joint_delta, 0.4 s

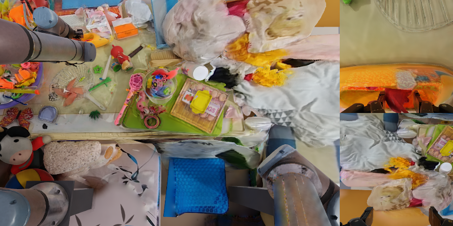R joints 45 -127 110 -95 -71 -41, 376 -478 634, 49 -2 -87, -1 100 -2, 87. L joints 82 -34 92 -171 -81 -18, 770 495 69, 40 10 -91, -23 97 1, 47. Camera 80 4 958, 31 0 -95, 0 -100 0

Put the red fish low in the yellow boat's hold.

R500500500500500500501 L500506498495500500459
